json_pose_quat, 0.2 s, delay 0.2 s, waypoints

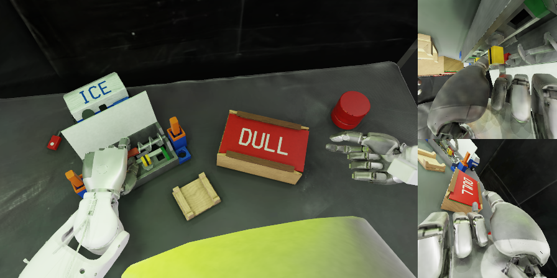R 432 -272 133, 42 91 -4, 8 1 100, 26, tips -47 -76 198, -44 -110 198, -25 -78 96, -5 -80 91, 14 -87 81. L 513 179 54, 58 -15 -80, 80 26 54, 13, tips -43 83 193, -43 105 193, -26 76 99, -5 79 94, 13 84 83. Camera 167 43 784, 44 -7 -90, -16 -99 0
{"right": {"position": [0.432, -0.272, 0.133], "rotation": [0.124, 0.179, 0.700, 0.680], "gripper": 0.026, "thumb": [-0.047, -0.076, 0.198], "index": [-0.044, -0.110, 0.198], "middle": [-0.025, -0.078, 0.096], "ring": [-0.005, -0.080, 0.091], "little": [0.014, -0.087, 0.081]}, "left": {"position": [0.513, 0.179, 0.054], "rotation": [0.290, 0.595, 0.738, 0.129], "gripper": 0.013, "thumb": [-0.043, 0.083, 0.193], "index": [-0.043, 0.105, 0.193], "middle": [-0.026, 0.076, 0.099], "ring": [-0.005, 0.079, 0.094], "little": [0.013, 0.084, 0.083]}}

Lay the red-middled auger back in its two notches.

{"right": {"gripper": 0.027, "thumb": [-0.046, -0.077, 0.198], "index": [-0.044, -0.109, 0.197]}, "left": {"position": [0.513, 0.180, 0.051], "rotation": [0.290, 0.593, 0.740, 0.129], "gripper": 0.023, "thumb": [-0.045, 0.079, 0.194], "index": [-0.044, 0.108, 0.194]}}
